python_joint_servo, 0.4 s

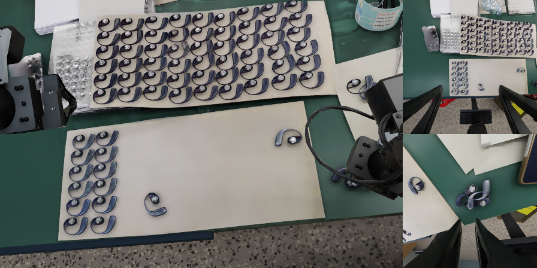R joints 12 68 39 -54 -10 41, 187 -181 68, 10 20 -98, -47 -85 -22, 26. L joints 13 76 97 -84 7 11, 270 292 311, 47 -2 -88, -1 -100 2, 98. Camera 7 -22 732, 41 16 -90, -4 -98 -20
right.servo_j([0.208, 1.180, 0.686, -0.937, -0.174, 0.723])
right.gripper.move(0.026)
left.servo_j([0.230, 1.334, 1.698, -1.466, 0.123, 0.201])
left.gripper.move(0.098)

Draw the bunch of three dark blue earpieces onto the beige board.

right.servo_j([0.196, 1.144, 0.674, -0.924, -0.201, 0.710])
right.gripper.move(0.025)
